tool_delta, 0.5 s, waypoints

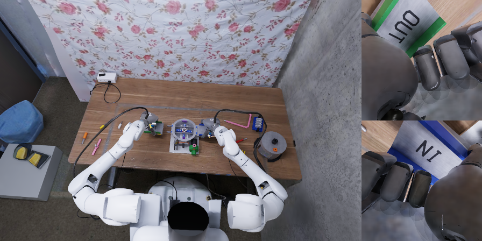R 176 1171 618, 0 100 -1, -6 -1 -100, 77, tips -70 -121 229, -69 -217 230, -21 -142 134, -1 -145 130, 17 -145 120. L -149 1168 635, -21 98 0, 8 2 100, 78, tips -88 124 216, -90 221 214, -35 150 115, -15 151 116, 7 157 113. Camera 1264, 2 86 51, 100 -2 0

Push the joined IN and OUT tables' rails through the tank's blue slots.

R496500501500499500457t500500500i500500500r500500500 L485501495500500499457t501500500i500500500
